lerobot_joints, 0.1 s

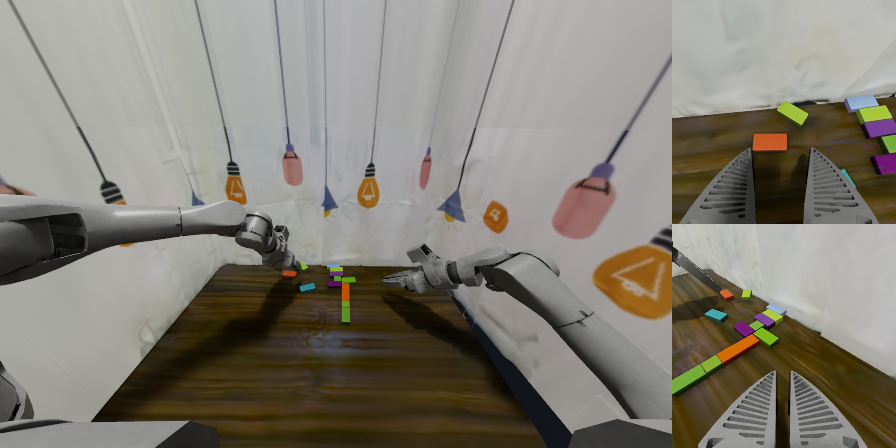R joints -69 -44 0 -124 25 -61 36, 409 -162 81, 55 53 -64, 69 -72 0, 14. L joints -17 61 103 -107 -123 30 46, 486 207 66, 53 -7 -85, -12 -99 0, 70. Base. Camera -122 25 584, 89 0 -46, 0 -100 0
{"right_j1.pos": -69.4, "right_j2.pos": -44.3, "right_j3.pos": 0.0, "right_j4.pos": -124.0, "right_j5.pos": 25.5, "right_j6.pos": -60.5, "right_j7.pos": 36.0, "right_grip.pos": 12, "left_j1.pos": -16.7, "left_j2.pos": 60.9, "left_j3.pos": 102.6, "left_j4.pos": -107.4, "left_j5.pos": -122.6, "left_j6.pos": 29.5, "left_j7.pos": 46.1, "left_grip.pos": 59, "forward.pos": 0.0, "left.pos": 0.0, "turn_left.pos": 0.0}

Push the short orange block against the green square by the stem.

{"right_j1.pos": -69.4, "right_j2.pos": -44.3, "right_j3.pos": 0.0, "right_j4.pos": -124.0, "right_j5.pos": 25.5, "right_j6.pos": -60.5, "right_j7.pos": 36.0, "right_grip.pos": 14, "left_j1.pos": -16.3, "left_j2.pos": 60.5, "left_j3.pos": 102.7, "left_j4.pos": -106.0, "left_j5.pos": -121.5, "left_j6.pos": 29.4, "left_j7.pos": 44.9, "left_grip.pos": 60, "forward.pos": -0.1, "left.pos": 0.1, "turn_left.pos": 0.0}
